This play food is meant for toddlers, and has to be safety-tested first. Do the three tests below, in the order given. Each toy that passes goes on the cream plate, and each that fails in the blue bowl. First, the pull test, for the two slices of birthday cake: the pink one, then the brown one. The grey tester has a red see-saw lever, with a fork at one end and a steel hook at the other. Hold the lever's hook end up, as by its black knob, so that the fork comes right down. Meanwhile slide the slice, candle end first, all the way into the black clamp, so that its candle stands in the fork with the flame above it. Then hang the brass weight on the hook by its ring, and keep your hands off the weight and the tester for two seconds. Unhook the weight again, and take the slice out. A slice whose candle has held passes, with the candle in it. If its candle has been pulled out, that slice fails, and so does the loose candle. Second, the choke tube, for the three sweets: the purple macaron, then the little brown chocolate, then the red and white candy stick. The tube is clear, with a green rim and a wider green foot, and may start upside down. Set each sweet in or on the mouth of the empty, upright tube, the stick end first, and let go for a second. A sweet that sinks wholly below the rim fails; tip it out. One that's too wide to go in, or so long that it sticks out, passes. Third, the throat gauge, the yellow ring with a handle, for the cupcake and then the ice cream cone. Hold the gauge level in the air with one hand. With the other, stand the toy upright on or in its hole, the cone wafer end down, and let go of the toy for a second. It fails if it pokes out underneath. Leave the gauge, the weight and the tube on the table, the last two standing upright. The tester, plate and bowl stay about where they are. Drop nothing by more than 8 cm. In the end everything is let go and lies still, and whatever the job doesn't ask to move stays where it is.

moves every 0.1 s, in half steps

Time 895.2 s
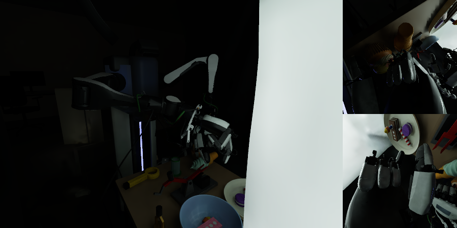C515 R538570368529593521409520537036 L535597428448585494484483403057

R440490494506510499500 L500500500500500500460
R431496500510510500500 L500500500500500500460
R419498505512512500500
R438496495506510499500
R438498495506510499500
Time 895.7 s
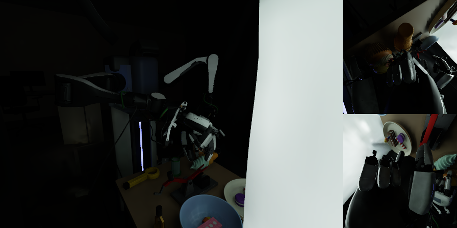C515 R525569369532591526413518545036 L535597428448585494484483403057

R429498501510510498500
R417500503510512500500
R436500497506510501500
R436500497506510499500
R429498503510512498500
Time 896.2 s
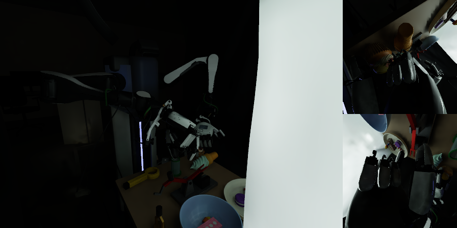C515 R510568370536588530416516553036 L535597428448585494484483403057

R417500503510512498500
R438500497506510499500
R436502497506510499500
R429504503509510496500
R415506503509512496500
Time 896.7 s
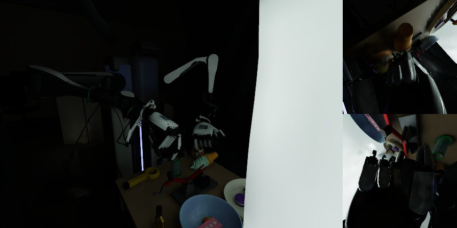C515 R495569373541584535421514560036 L535597428448585494484483403057

R434504495504510499500
R436514495504508501500
R433522502508508500500
R425528503509508504500
R426534499508510507500
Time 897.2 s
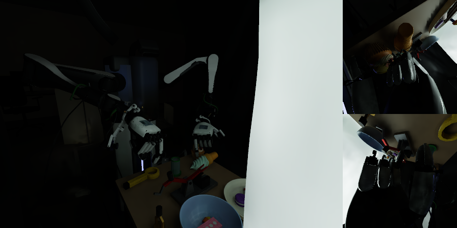C515 R481573373545580538426510567036 L535597428448585494484483403057

R428542499508510509500
R445536499506506509500
R451536498504506507500
R455536499505506505500
R454538497502506508500
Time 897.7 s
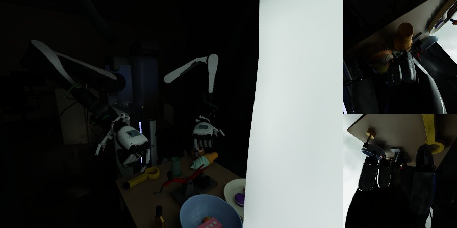C515 R470582375545579541429503571036 L535597428448585494484483403057

R469526496501504506500
R476520495
R479518496500504502500
R477520497
R484516499502502500500
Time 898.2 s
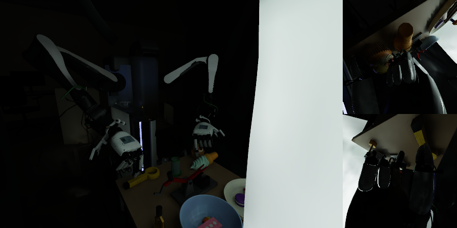C515 R465587375545579541431501573036 L535597428448585494484483403057

R485514499
R485514495
R485512497500502502500
R485512499
R491508498
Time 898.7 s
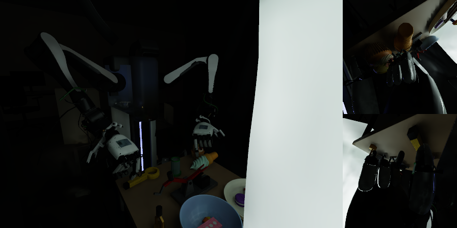C515 R462589375545579542432500573036 L535597428448585494484483403057

R495506497
R499502496
hold
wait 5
R503518504502500500500
R506532507
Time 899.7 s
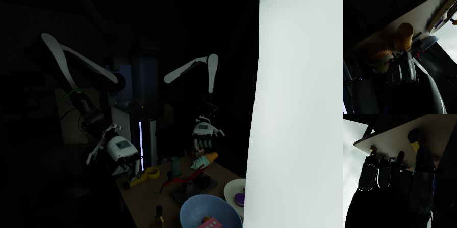C515 R462591375545579541432501574036 L535597428448585494484483403057

R508536509
R508526509
R508522507
R505520505
R506518507
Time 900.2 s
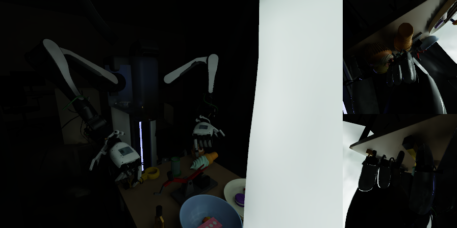C515 R463597376545578542432500573036 L535597428448585494484483403057

R506518507
R505516505
R503514504
R503510504
R502510502
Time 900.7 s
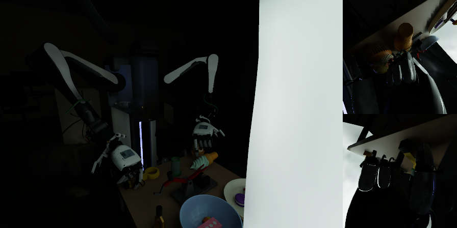C515 R464600377546578542432500573037 L535597428448585494484483403057

R502506502500500500463
R502506502500500500462
R502504498500500500473
R502502498500500500487
R500500500500500500487
